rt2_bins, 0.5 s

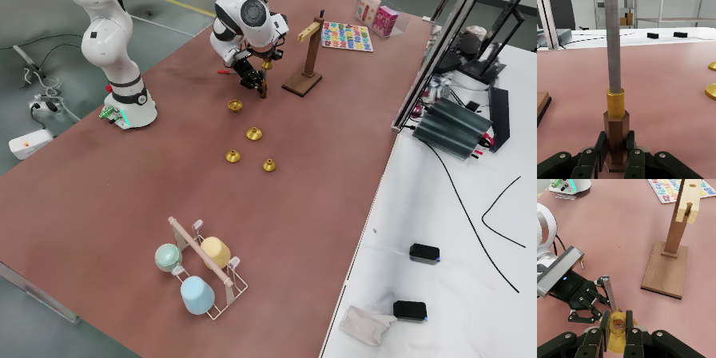R 414 -190 241, -15 67 -72, 98 20 -2, 19. L 369 -122 34, 90 -29 -33, -30 -95 2, 25. Camera 848 -1136 859, -22 56 -80, 89 45 7

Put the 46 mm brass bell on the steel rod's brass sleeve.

0 118 137 137 128 128 125 255 128 128 128 128 128 128 255
